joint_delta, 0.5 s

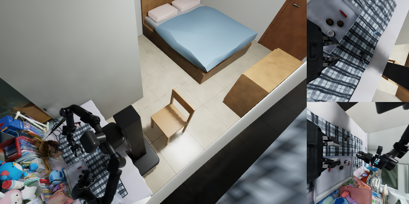R joints -68 -68 124 -94 -47 -35 34, 307 -182 157, 1 91 -42, 100 -1 0, 43. L joints -71 37 -108 -94 3 -6 -63, 321 75 102, -36 -21 -91, -50 86 0, 39. Camera -88 562 1846, -31 -41 -86, -80 60 0

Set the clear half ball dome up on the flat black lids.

R500500500500500500500501 L487581485392482526505499
